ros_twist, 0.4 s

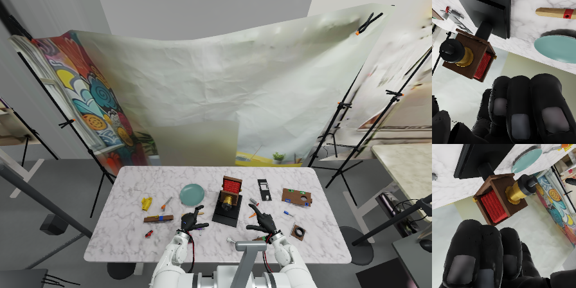R 358 -141 229, 24 95 -19, -97 21 -14, 91, tips -31 -94 215, -10 -210 213, 12 -122 113, 25 -126 115, 25 -115 98. L 384 137 182, 25 -86 -43, 97 25 6, 83, tips -51 114 199, -42 220 199, -9 130 109, -4 127 98, 8 126 85. Camera -88 66 1320, 69 -1 -73, -1 -100 1

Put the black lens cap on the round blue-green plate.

right_twist: {linear: {x: 0.000, y: 0.000, z: 0.000}, angular: {x: 0.00, y: 0.00, z: 0.00}}
right_gripper: {position: 0.091}
right_thumb: {thumb_x: 0.000, thumb_y: 0.000, thumb_z: 0.000}
right_index: {index_x: 0.000, index_y: 0.000, index_z: 0.000}
right_middle: {middle_x: 0.000, middle_y: 0.000, middle_z: 0.000}
right_ring: {ring_x: 0.000, ring_y: 0.000, ring_z: 0.000}
right_little: {little_x: 0.000, little_y: 0.000, little_z: 0.000}
left_twist: {linear: {x: 0.002, y: -0.043, z: 0.003}, angular: {x: 0.31, y: -0.58, z: -0.24}}
left_gripper: {position: 0.073}
left_thumb: {thumb_x: 0.018, thumb_y: 0.016, thumb_z: 0.001}
left_index: {index_x: 0.022, index_y: -0.019, index_z: 0.004}
left_middle: {middle_x: 0.000, middle_y: 0.000, middle_z: 0.000}
left_ring: {ring_x: 0.000, ring_y: 0.000, ring_z: 0.000}
left_little: {little_x: 0.000, little_y: 0.000, little_z: 0.000}
